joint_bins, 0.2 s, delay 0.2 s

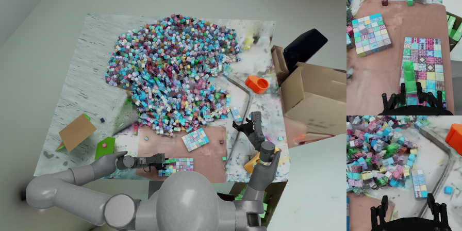R joints -7 15 23 -117 -11 56 49, 457 -324 160, 77 21 -60, 26 -97 -1, 70. L joints -80 72 132 -122 -43 -1 -13, 237 90 74, 13 -76 -64, -99 -17 0, 20. Camera 77 45 1252, 35 1 -94, 3 -100 0

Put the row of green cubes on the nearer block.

128 128 128 128 128 128 128 255 133 122 129 138 132 119 128 0
